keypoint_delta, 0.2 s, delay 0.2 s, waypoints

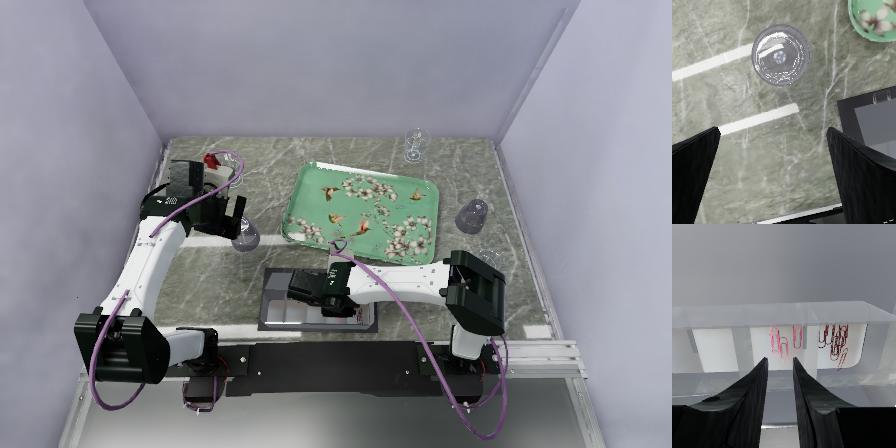R 15 897 296, 3 92 40, 100 -2 -3, 19. L -274 780 466, 15 83 54, 96 1 -29, 86. Camera 948, 1 86 52, 100 -1 0

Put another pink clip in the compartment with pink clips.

R496446515493499499502500498 L500500500500500501500500500
